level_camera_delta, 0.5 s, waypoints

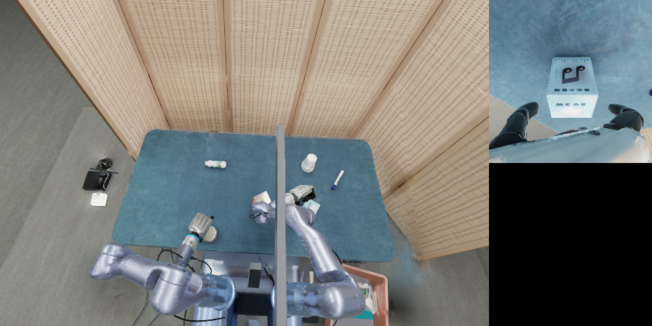R 320 1103 415, 42 87 -26, 54 -1 84, 90, tips -2 79 136, -9 154 141, -21 78 98, -34 85 78, -49 82 68. L -164 1122 285, 1 100 1, 39 -1 92, 96, tips -11 70 140, -2 153 141, 12 80 93, 28 85 80, 45 83 72. Camera 1208, 1 87 50, 100 -2 0

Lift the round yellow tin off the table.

R500500500500500500507t500501499i500499500 L507502498499500501500
